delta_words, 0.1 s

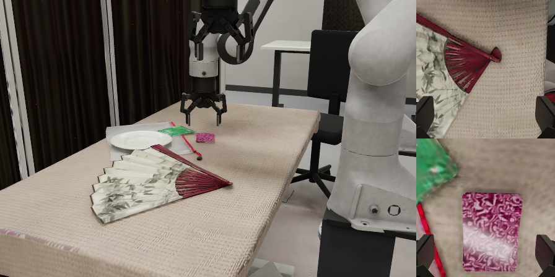R -14 373 1310, 0 100 0, 100 0 3, 85. L 25 118 942, 0 100 0, 93 0 -38, 85. Camera 422, 0 31 95, 100 0 0

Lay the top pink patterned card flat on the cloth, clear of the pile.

R down 2 away 1 tipaway 0 close 6
